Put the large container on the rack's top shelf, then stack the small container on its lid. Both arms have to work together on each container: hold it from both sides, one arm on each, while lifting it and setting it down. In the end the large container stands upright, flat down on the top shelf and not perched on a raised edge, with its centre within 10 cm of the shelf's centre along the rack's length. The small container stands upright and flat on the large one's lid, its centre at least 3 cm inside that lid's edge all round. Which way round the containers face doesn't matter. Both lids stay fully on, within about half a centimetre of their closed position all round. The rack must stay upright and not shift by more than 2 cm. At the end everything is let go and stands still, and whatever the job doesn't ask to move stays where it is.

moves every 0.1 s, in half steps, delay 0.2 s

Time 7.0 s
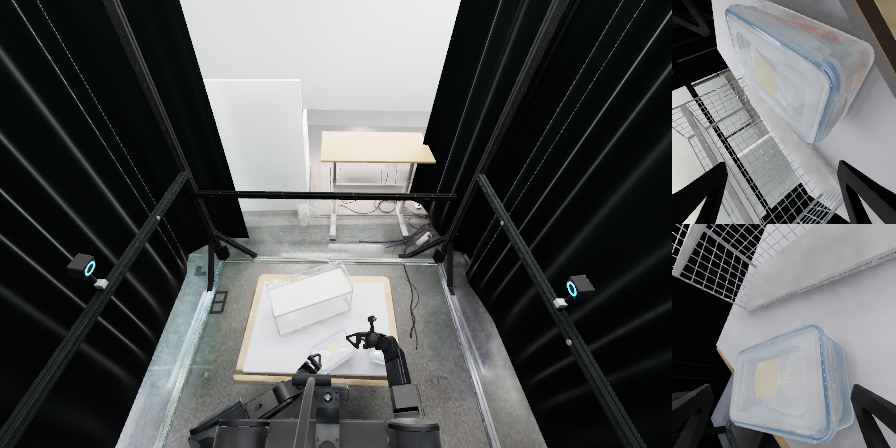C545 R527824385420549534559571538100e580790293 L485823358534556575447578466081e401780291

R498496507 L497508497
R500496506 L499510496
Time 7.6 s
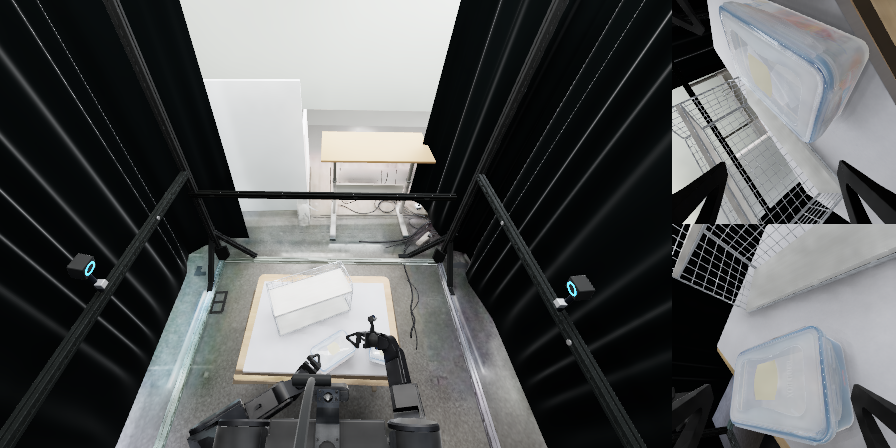C545 R527824385420549535559571538100e580790293 L484824358534557575447577465081e401779291

hold
R492522506 L495528507
R485544513 L492554515
R482566510 L490576519
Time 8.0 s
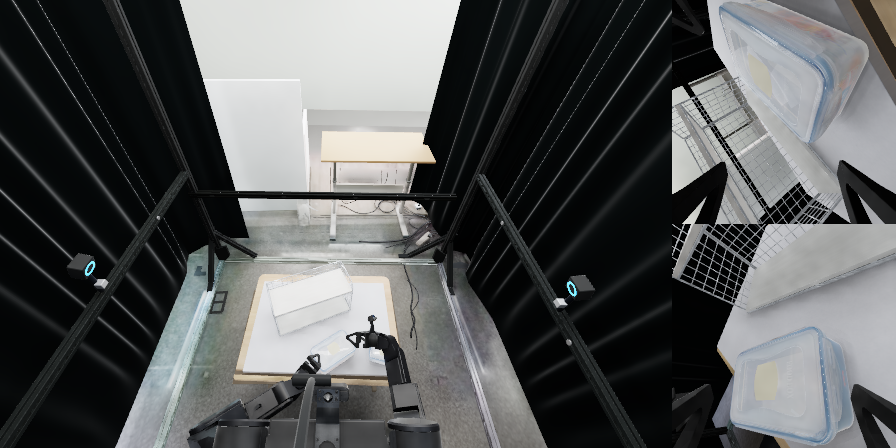C545 R527824386420548535559571538100e580790294 L484825359534556575448578465081e401779291

R473572505 L495576522
R466564497 L514560525
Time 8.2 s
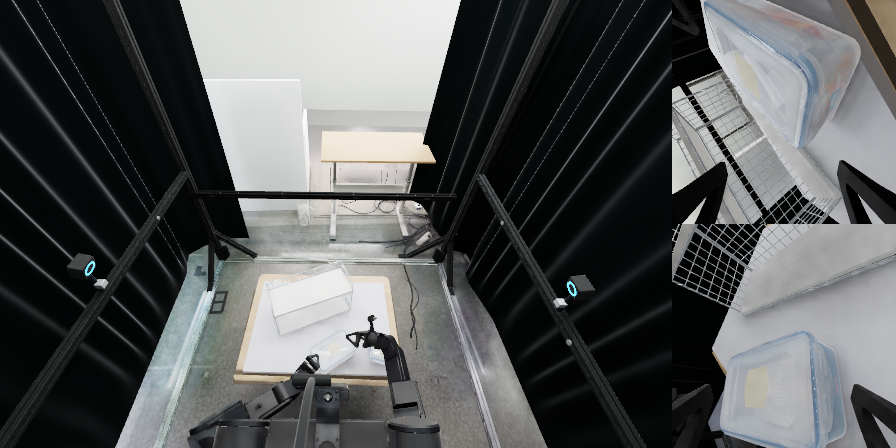C545 R527828388420548536560570539100e580789297 L482831360534557575447577465081e401780291

R469554495494498500500 L519546526
R472538489 L528526524
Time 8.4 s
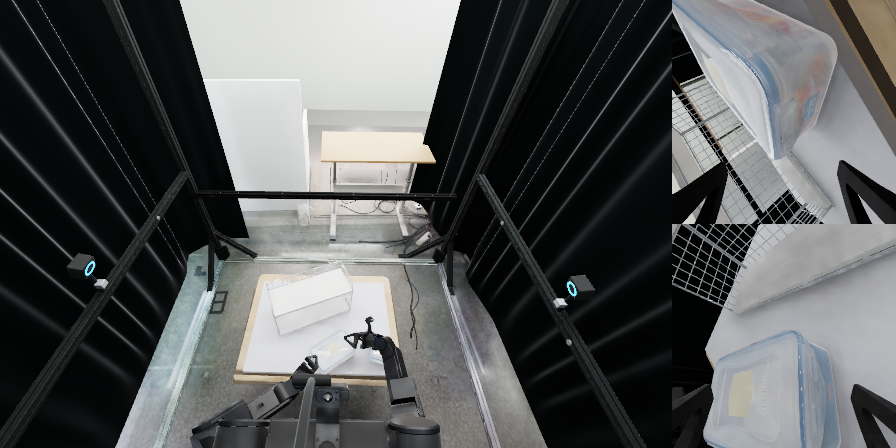C545 R524834389420548536559570539099e578788300 L481838362533558575447577464081e403781292

R473540478493500498500 L534516524
R474538470493500498494 L544502523
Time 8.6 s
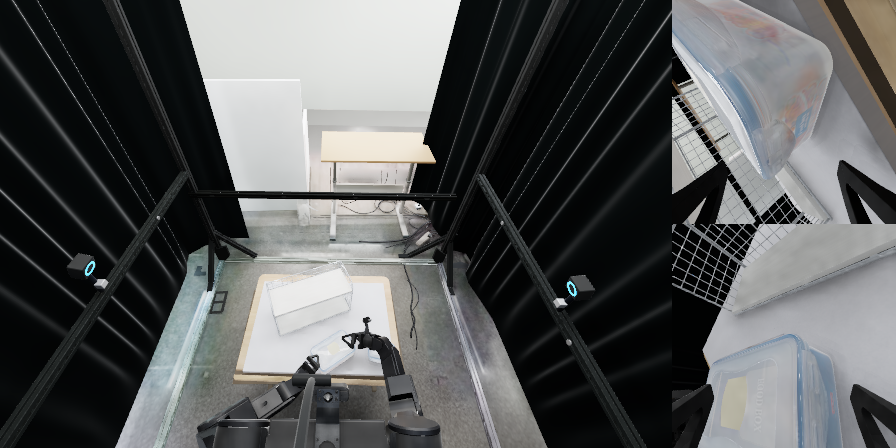C545 R522836390419547536559570540099e577788303 L482842364532558575447576464081e406782294

R473534465493498501494 L546496524
R473524471496498501490 L542492522
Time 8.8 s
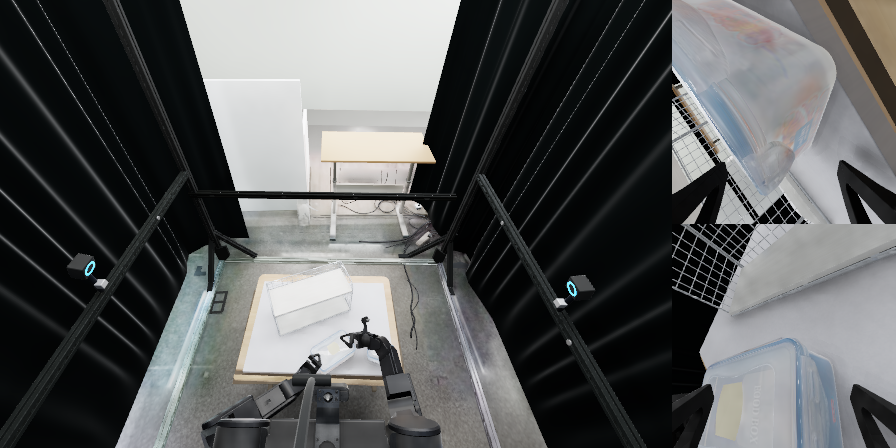C545 R520838390420548537560570539098e576788303 L485844366532558575446576463081e409783295

R474518475497498500494 L535494520
R486514483497498500485 L518494509503504500492
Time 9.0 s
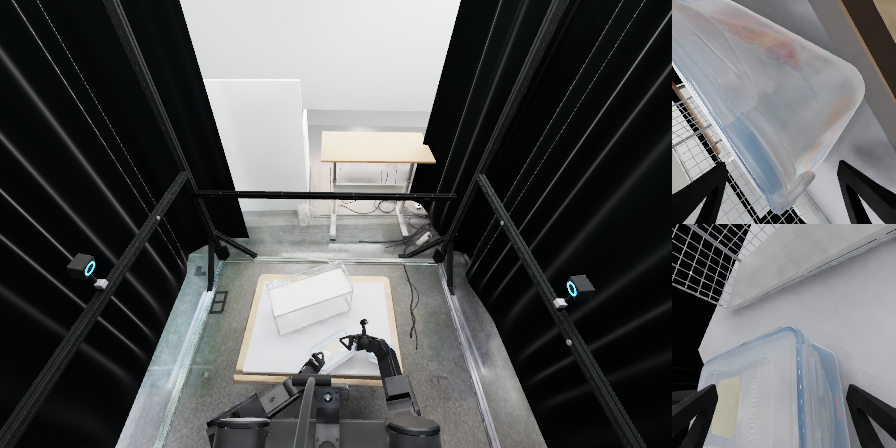C545 R519840389420548536560570538091e575788303 L488844368532558575447576464081e412784297

R498512488497498500485 L504496499503504500492
R502506496498498501485 L502494496502502499485
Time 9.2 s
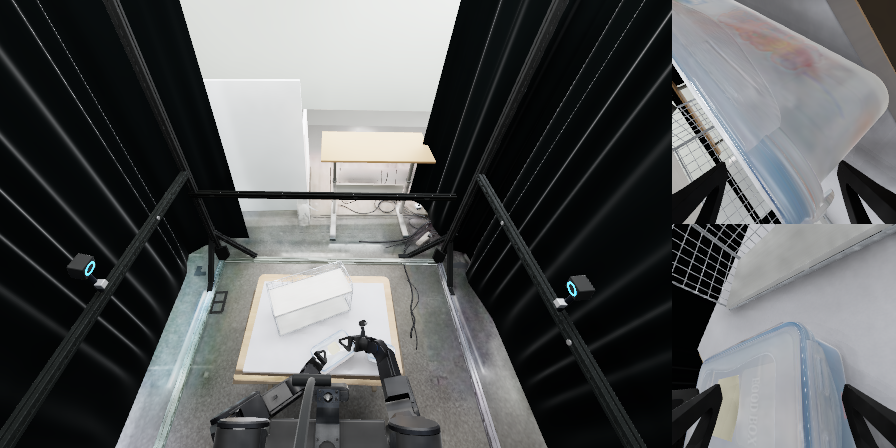C545 R518841388420549536560570538084e574789302 L490844369532558575446576464079e413785298

R503506495498498501485 L507490496502502499485
R503502497500498500485 L509488495502502499485
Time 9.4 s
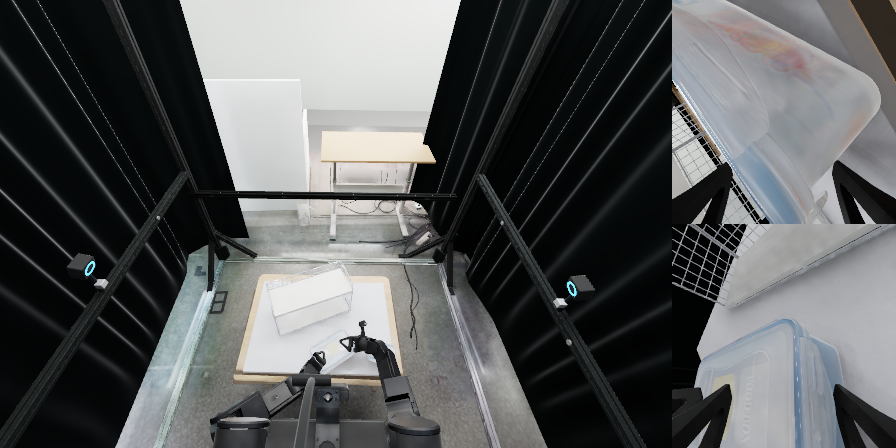C545 R518842387420549536560571537071e574789302 L489844369532558575445576464072e413784299

R497498497500498500485 L512488495502502496485
R493498495501498502485 L513490497502502496485
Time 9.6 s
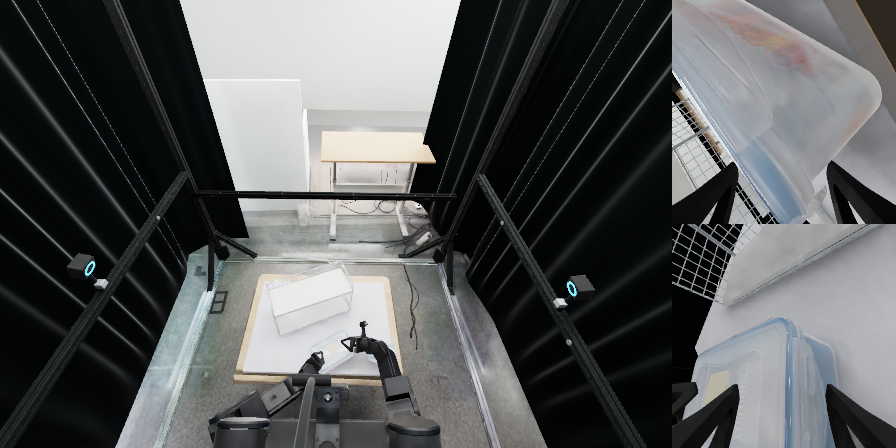C545 R520842387421550535561571537059e575788303 L488844370531558575445576464063e412784298

R492498494501498502485 L514492498500502497485
R492500491500498500485 L518492500500502497485
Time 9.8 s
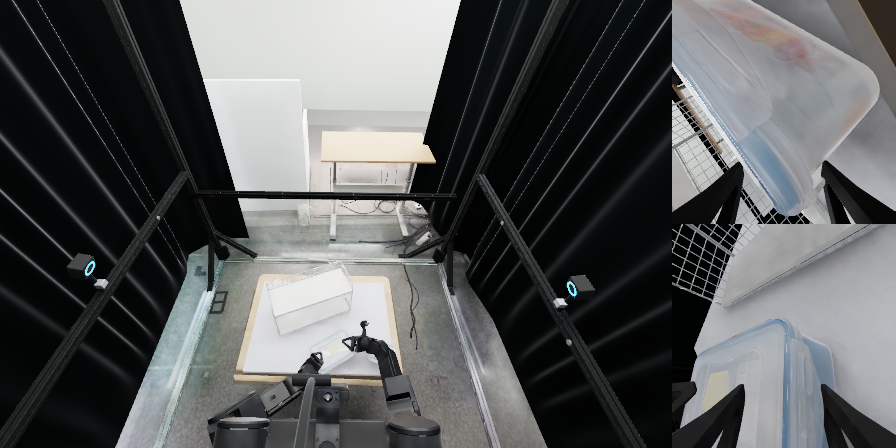C545 R520842388421550536561570537053e575788303 L487843370531558575445576465055e411784298

R489502491500498500485 L520492499502502496485
R491500492500496500492 L521494497502502496485
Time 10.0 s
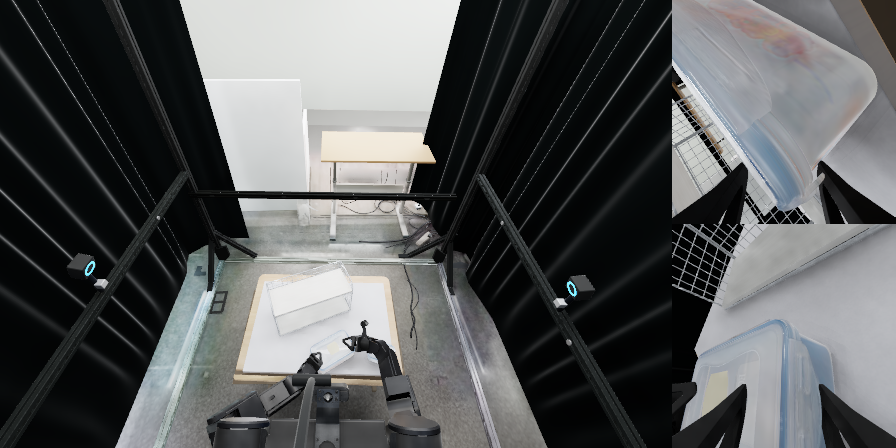C545 R520842388421549536561570537050e575788303 L487843370531558576445576465050e411783298

R489498493501498502492 L520494499500502497492
R491500492501498502492 L520494499500502497492
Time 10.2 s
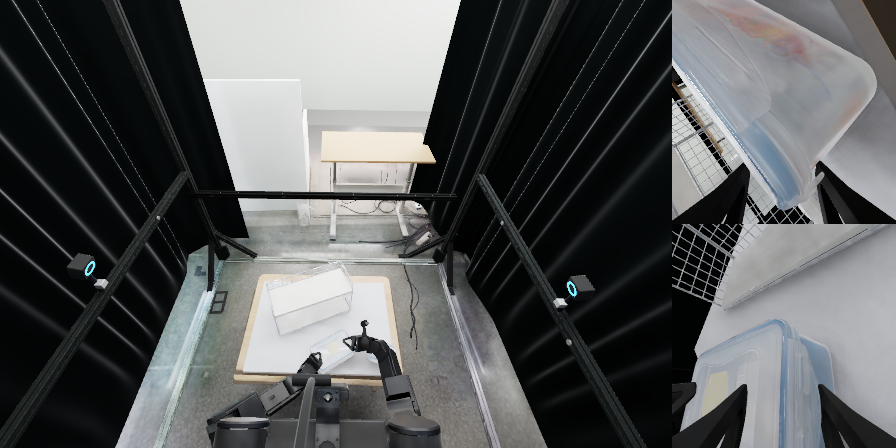C545 R520842388421550536561570537050e575788303 L487843370531558576445576465048e411783298

R489500493 L520494499502502496492
R489500493 L521494497
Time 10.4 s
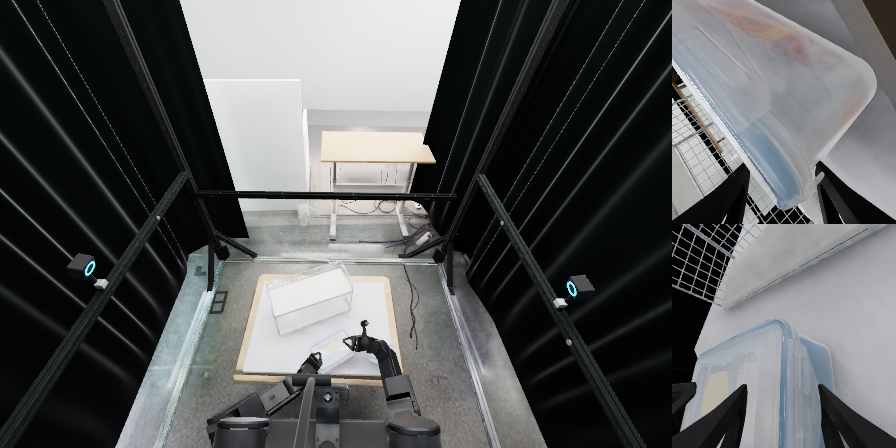C545 R520842388421550536561570537050e575788303 L487843370531558576445576465048e411783298

R491500492 L519494497
R491500492 L520494499
R489500493 L520494499
R489500493 L520494499
R495484497500500500504 L510478499500504497504
R500470500 L500462500500506497500
R495434504503502503500 L497426505502506496500
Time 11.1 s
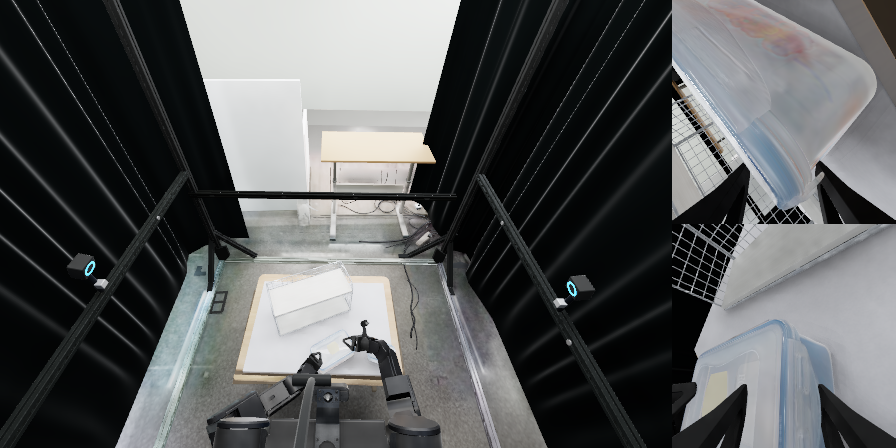C545 R520842388421550536561570536050e575788302 L487843370532558575445576465048e411783298

R492404512505504503500 L501400507502506496500
R487368524511508504500 L498368525507508496500
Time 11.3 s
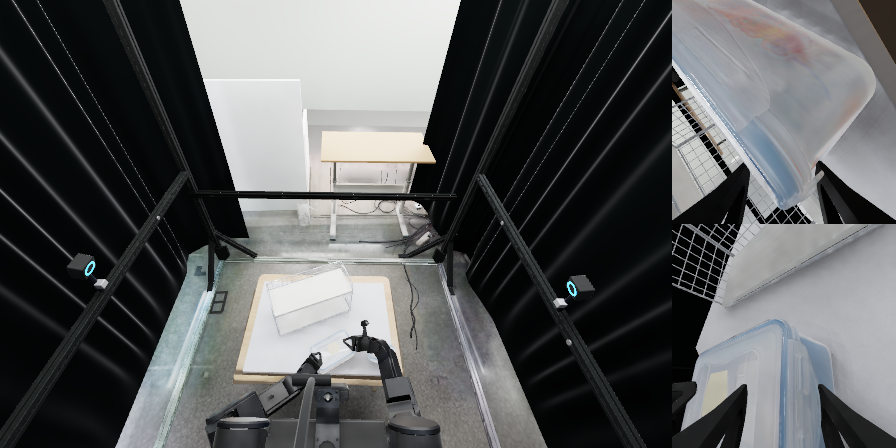C545 R520840387421552534561571534050e575789300 L487841369533559574445575464048e409782298

R483352533511510504500 L493350535508510494500
R480342535514510504500 L488342539510512494500
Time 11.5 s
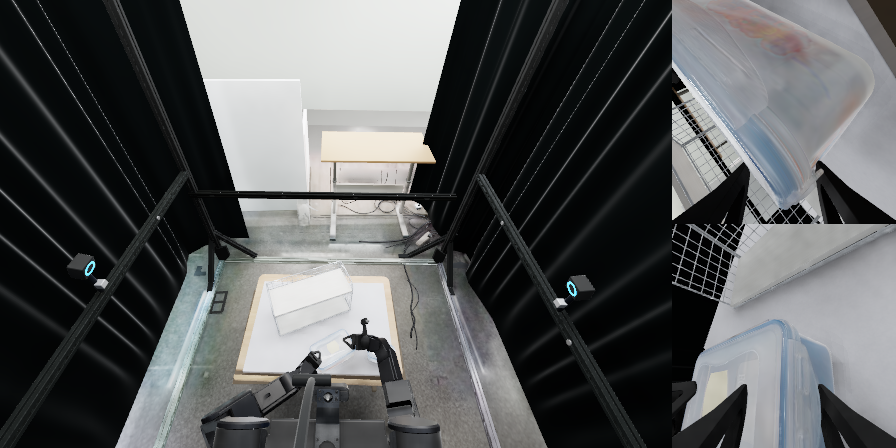C545 R520832387422553534562571532050e574790297 L486833369534561572444574464048e406780299

R480346532514510504500 L490346537509512495500
R478356542511508504500 L486354546507512496500
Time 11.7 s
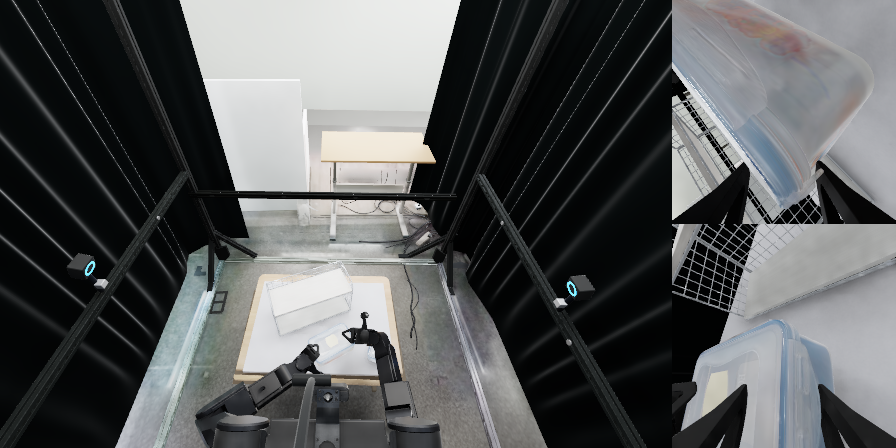C545 R518820389423553536563571530050e572791295 L484820372536561571443575465048e402776303

R473362555510508502500 L480360559510510497500
R462374582511508501500 L466374584510508497500
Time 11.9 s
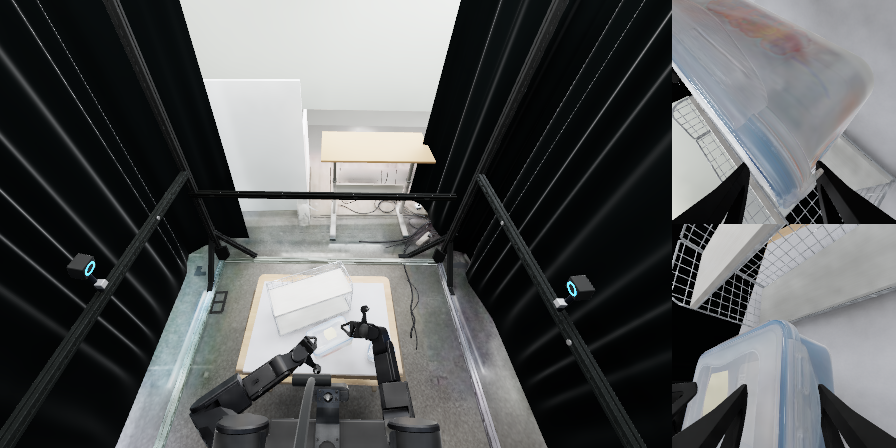C545 R517808391424552539564572528050e570792296 L482808375539561569442574467048e398771307

R456390593511508501500 L460392595510510497500
R449432604506508500500 L450430608507506499500
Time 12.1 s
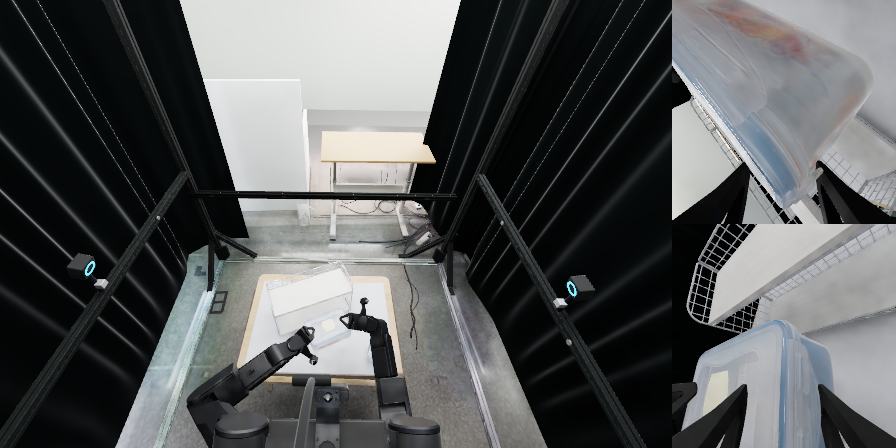C545 R515796397425551542564572527050e566790302 L479797382541560568441575469048e395765312

R444466610501506502500 L441462616503504500500
R444500613494504500500e479430605 L441492619
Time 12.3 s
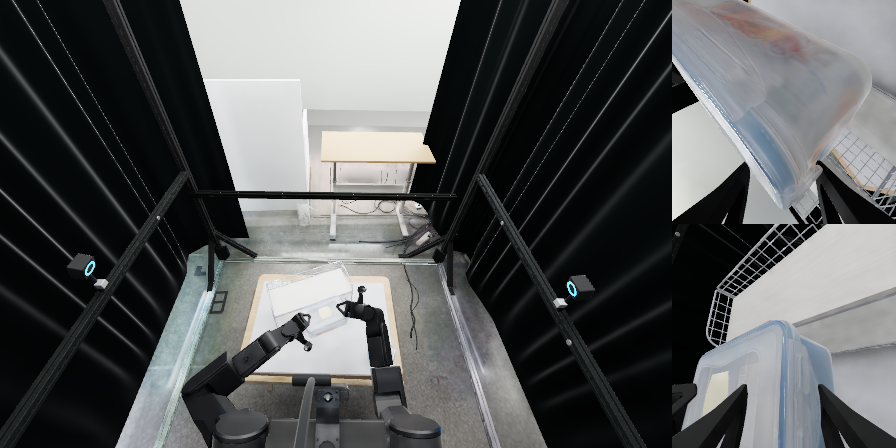C545 R511785406426549547565571529050e562787311 L475787392545558568442577474048e392757317

R441512616494504500500e481418608 L436506620501500504500
R451520602495502497500 L445512608
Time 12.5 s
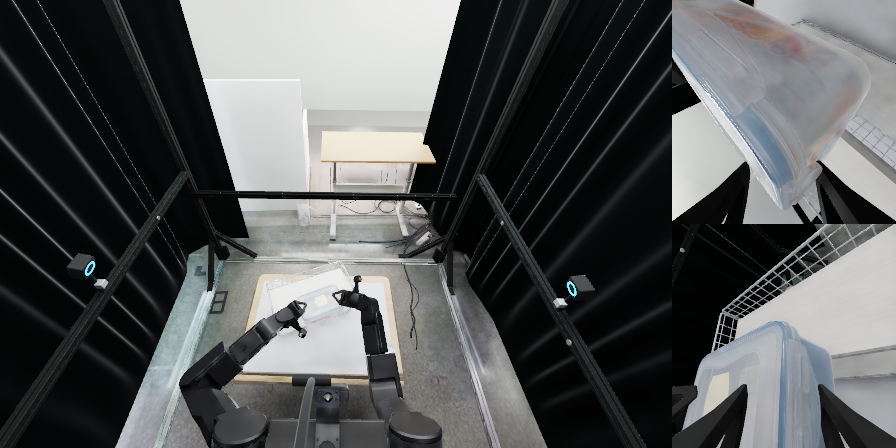C545 R506782418427547550565571528050e559781321 L470784403548557567442578476047e391752322

R457524589493502498500 L454514597498498504500
R471522564493502498500 L466514571
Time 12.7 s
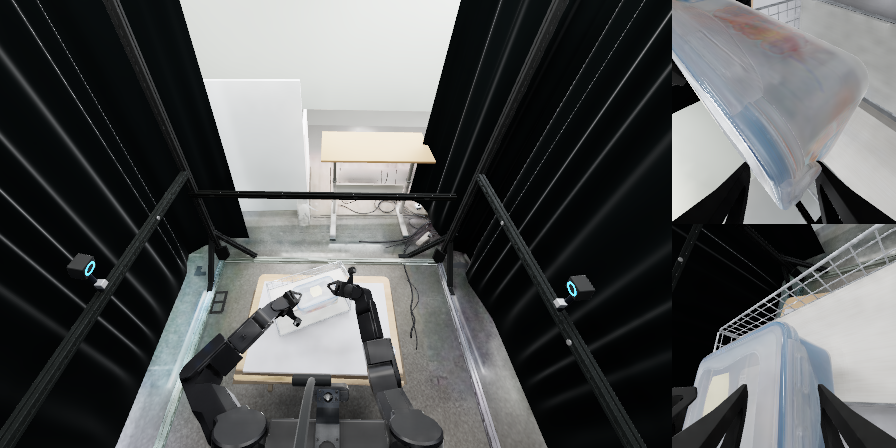C545 R500782429428547551565571528049e558774331 L464783415548556567441578477047e392748326

R479518547492502497500 L476508552
R488512523 L485502529
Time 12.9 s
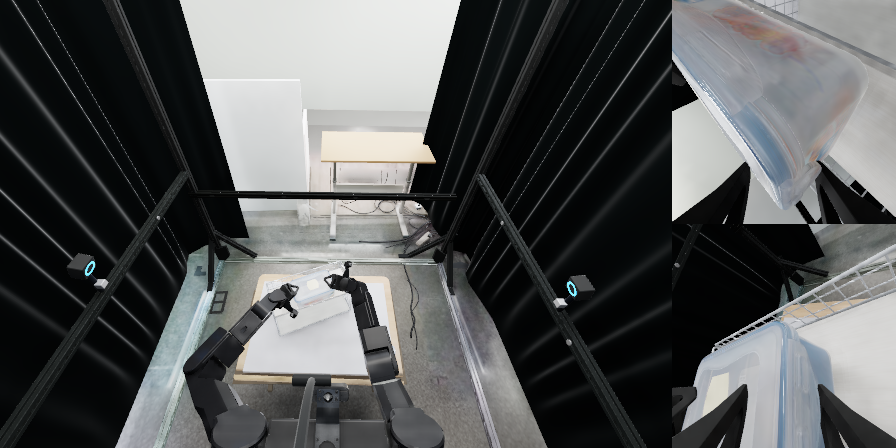C545 R496783437428547551565571527049e555767338 L461785423548557566441577477047e394746329

R494506508 L493498514
R498502504 L497494505
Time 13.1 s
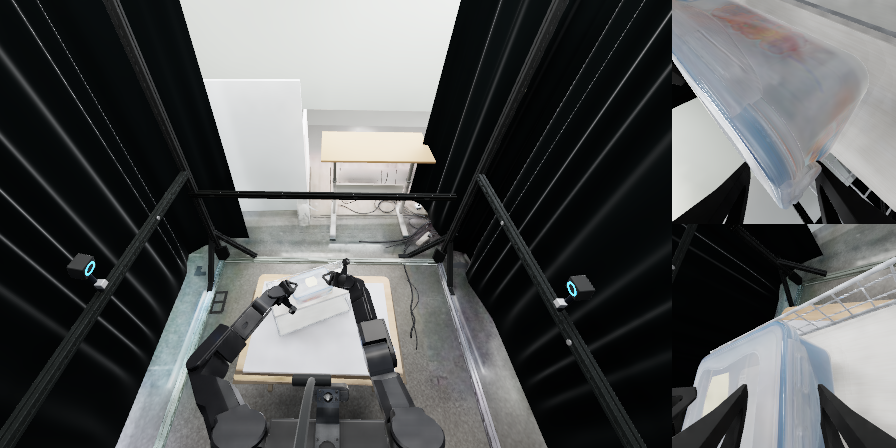C545 R495785441428548550566571526049e554762342 L459786427548558566441577476047e395745331

L498494504
L498494504
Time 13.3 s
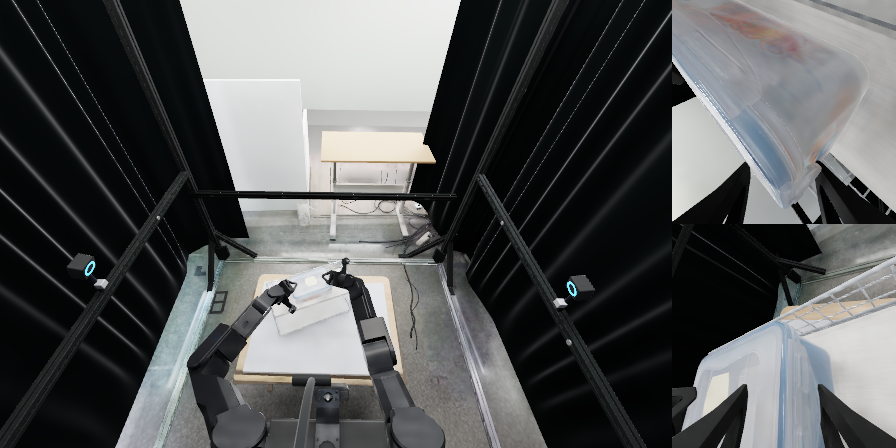C545 R495785441428549550566571525049e554761343 L459786427548558566441577475047e396745332

L497492505
L500492506
L500492503
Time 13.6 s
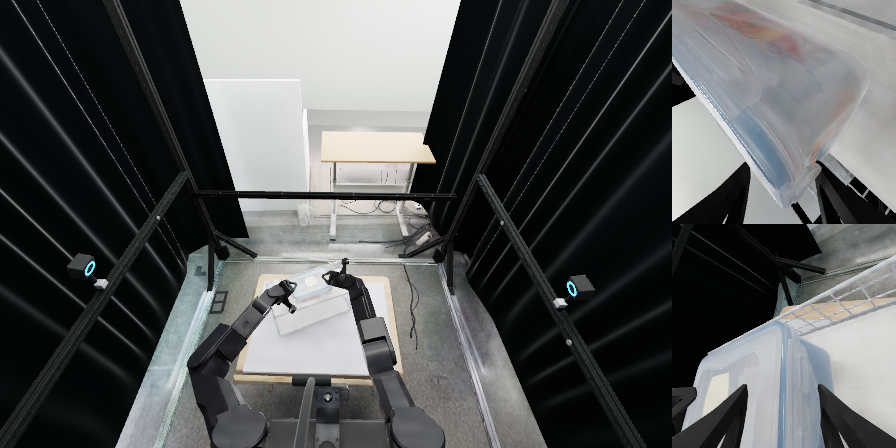C545 R494785441428549550566571525049e553761343 L458786427547558566441577475047e396745332

L501496502
hold
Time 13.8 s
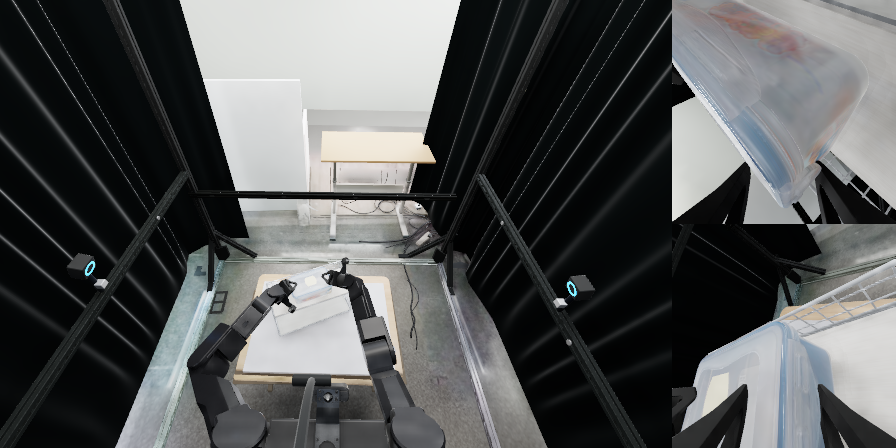C545 R494785441429549550566571525049e553760343 L458786428547558566440576475047e396744332

hold
R500510500 L500506500
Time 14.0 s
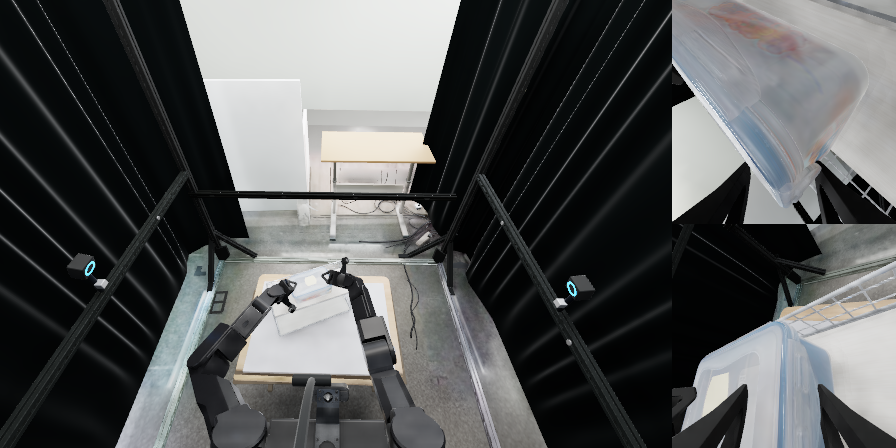C545 R494785441429549550566571525049e553760343 L458786428547558566440576476047e396744332

R500518500 L500514503
R502526499 L500520500
R503530497 L504524499
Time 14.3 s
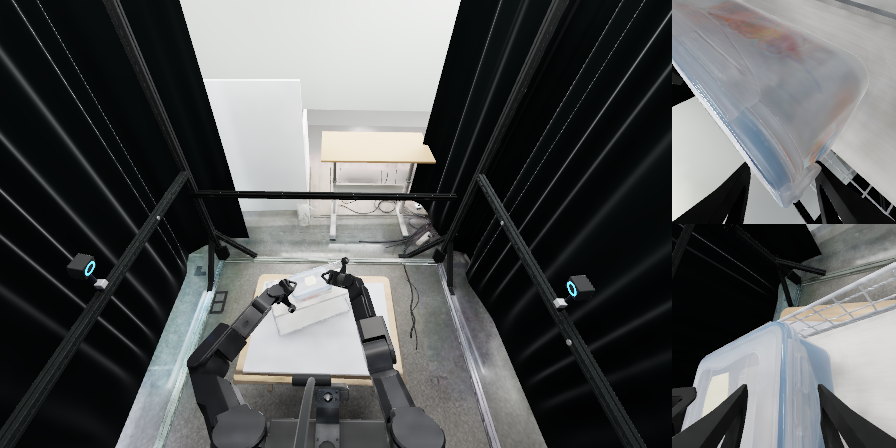C545 R494785442429548550566571526049e553760343 L458786428547558567440576476047e396744332

R503532497 L503528497
R502532496 L505528496
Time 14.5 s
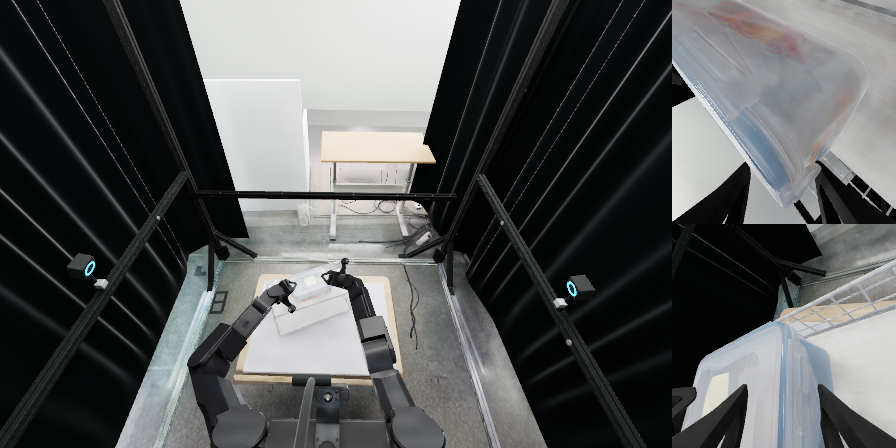C545 R494787442428548551566571526049e553759344 L458788429547558567440576476047e396745332

R503528495 L505526496
R502526496 L505524496
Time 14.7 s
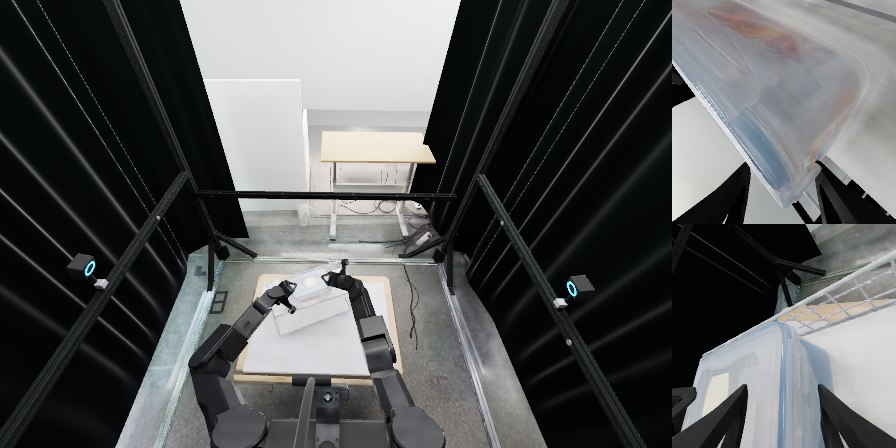C545 R494789442428548551566571526049e553759344 L458790429547558567440576476047e397745332

R503516497497500500514 L505514496499502498514
R503508497 L505506496
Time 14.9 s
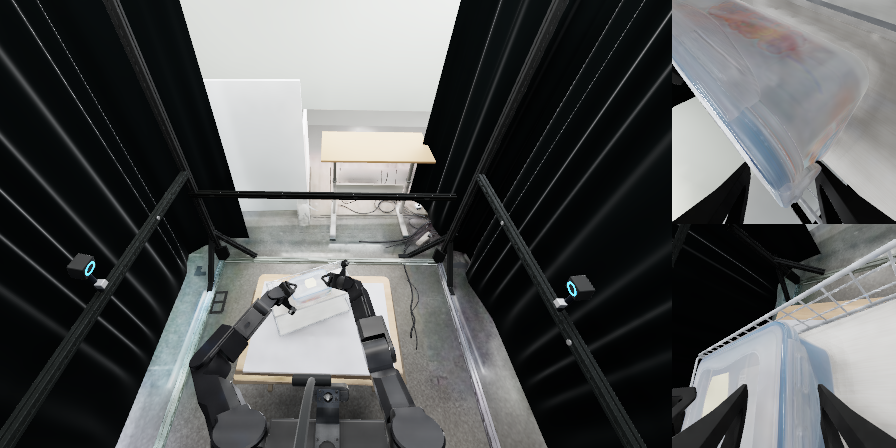C545 R494791442428548551566571525049e553759344 L458791429547558567440576476047e397746332

R502502499500500500532e510498502 L502506496499500498528
R503500500501500502525e511498501 L500506497499500498521
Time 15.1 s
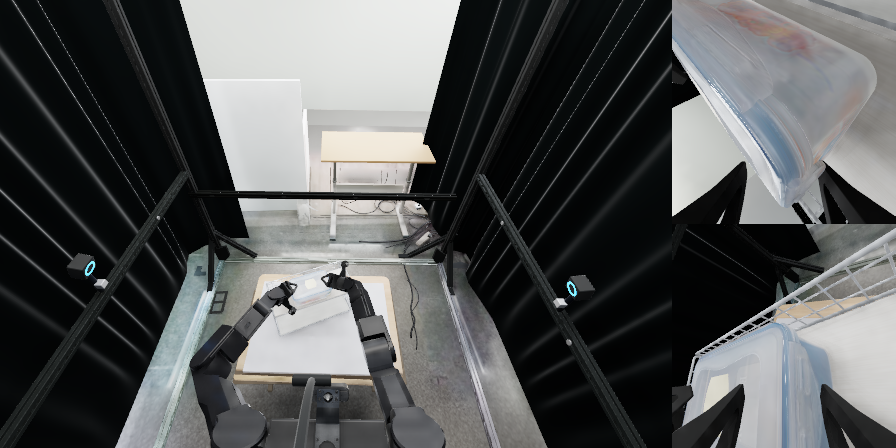C545 R494792442429549550566571525058e553758344 L458792429547557567440576477055e397746332

R514504501500502497513 L502506496497500500511
R518502506 L499508496
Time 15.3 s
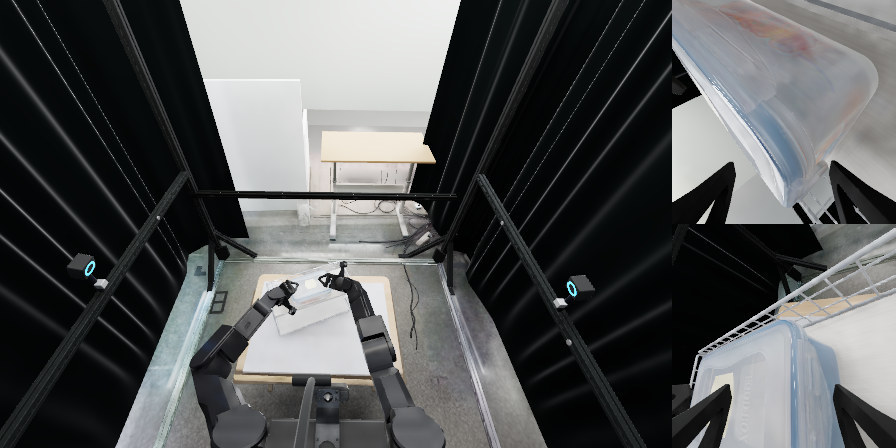C545 R492792441427548549565572525079e553758345 L458792429548557567440577477074e397746332

R517500504 L500504497
R511498504 L500506497
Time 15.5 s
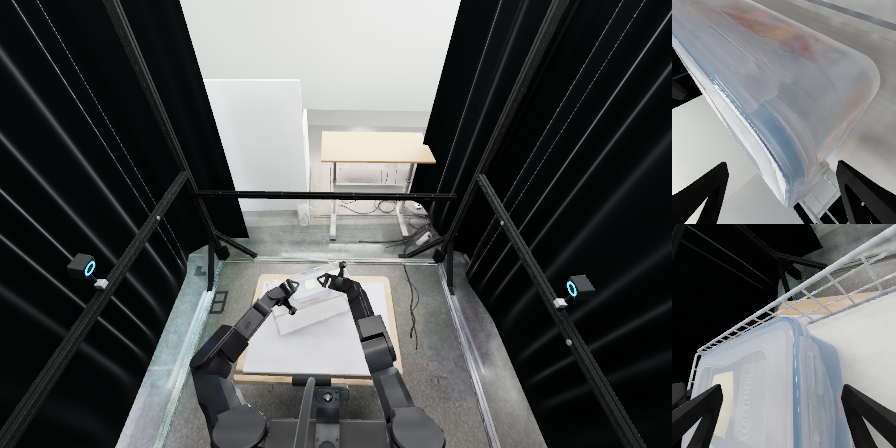C545 R492792441428549549566571525086e553758345 L458792429548557567440577478079e397746332

R510498502 L500506497
R518496506 L492500494
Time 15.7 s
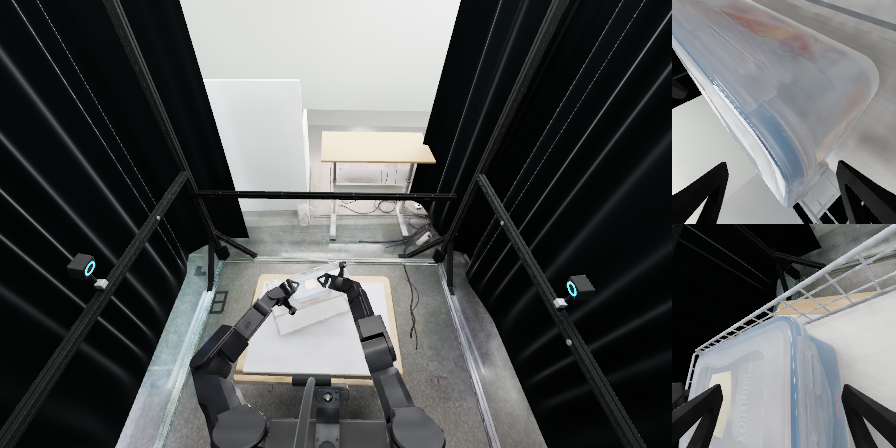C545 R492792441428550549566571525086e553758345 L458792429548557567440577477079e397746332

R526486509 L485492492
R536482511 L474480491
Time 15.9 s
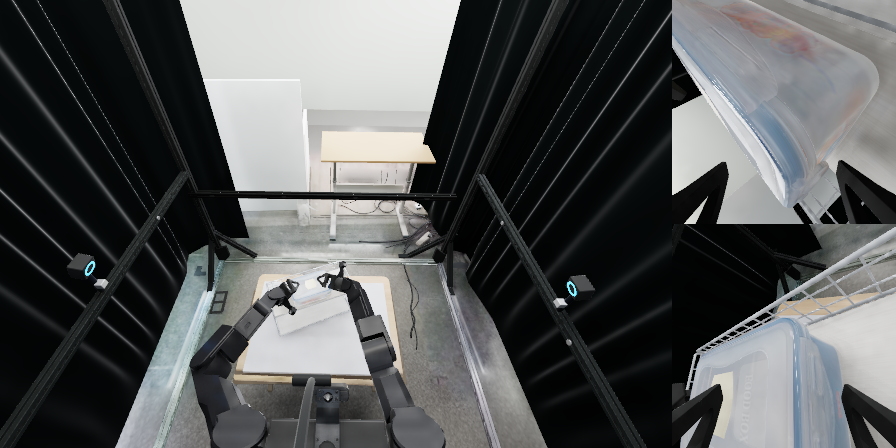C545 R492792441428549549566571525086e553758345 L458792429548557567440576477079e397746332

R537470516 L467472489
R534468497 L472472474
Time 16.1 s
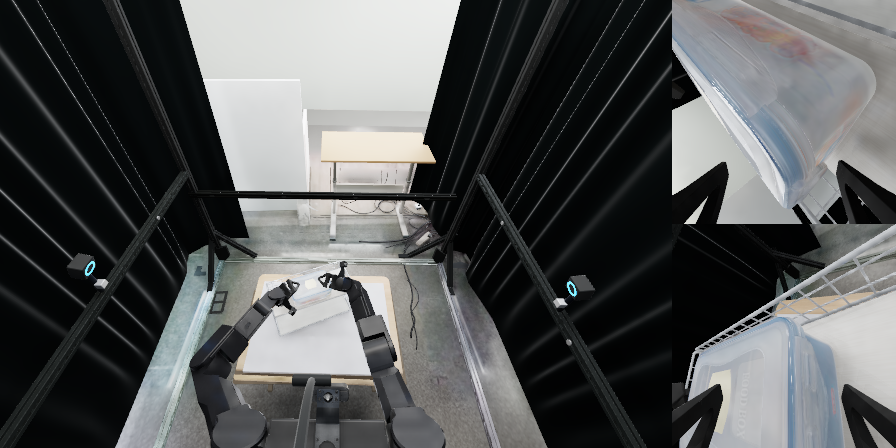C545 R494792441428550548566571525086e554758345 L458791428548558566440576477079e397746332

R533468477 L492476457
R534470450507504505500 L523468425503506497500
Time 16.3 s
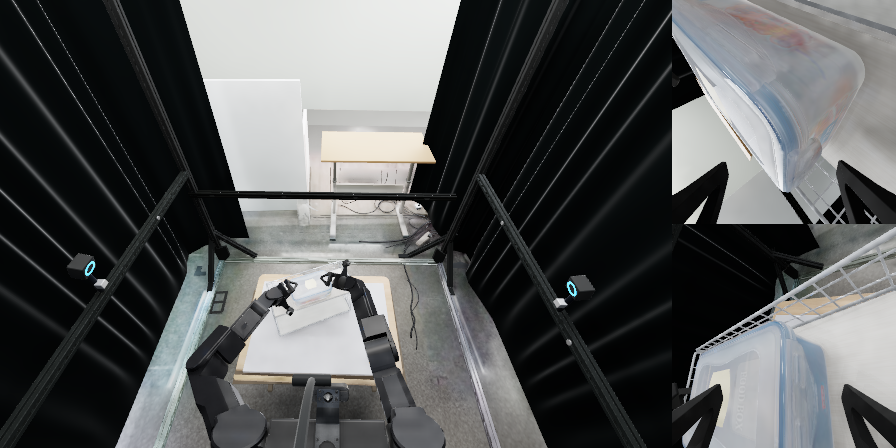C545 R497790441429551548567570524086e556759344 L455789427547558566440576476079e394745330

R540486429501508504500e541578428 L538478397503510497500
R555492416502514506500e547584410 L560492383504516499500
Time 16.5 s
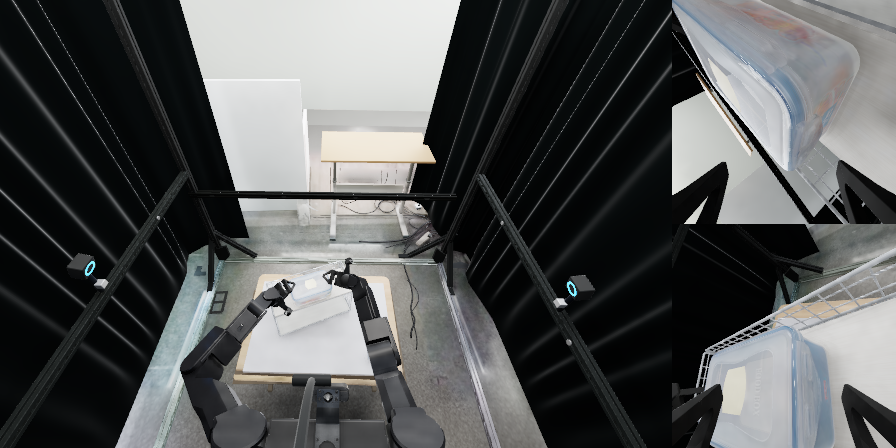C545 R499785439429550549567570525086e558763341 L455785423547557567440576477079e391744327

R568490410506516500500 L580498382504520499500
R577516405505518503494 L602522408503522497496
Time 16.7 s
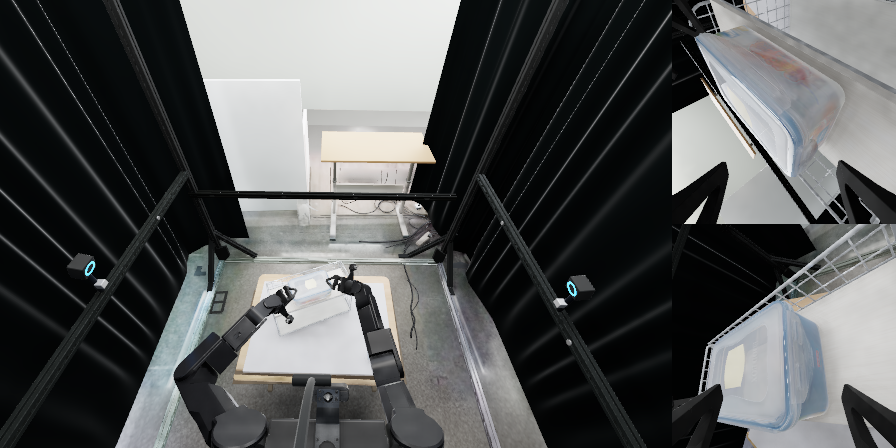C545 R504786432430549552566573519086e562771333 L458785413548557567439577479079e388745323

R594540412505520503494 L609546431503522497496
R612560418500522503494 L612568452502518499495
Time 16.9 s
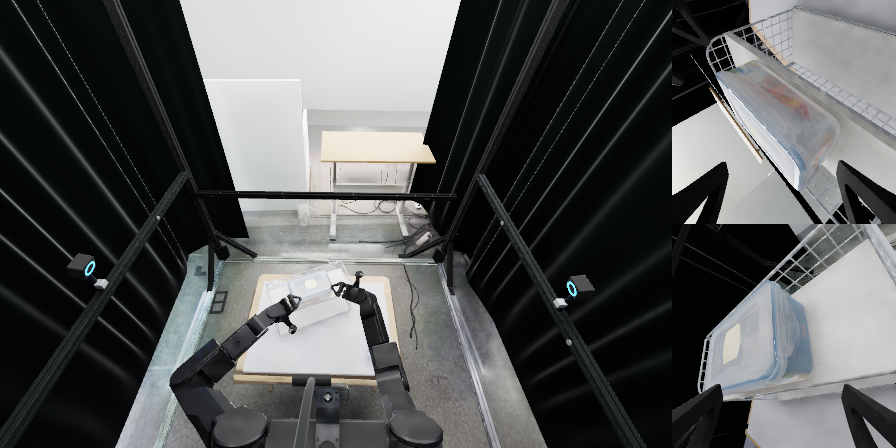C545 R510786422433549556566573517085e566779323 L466785403552555565438577484079e387747320

R611562421498522504500 L610574456500518497500
R606562421498522504500 L601576464500516500500
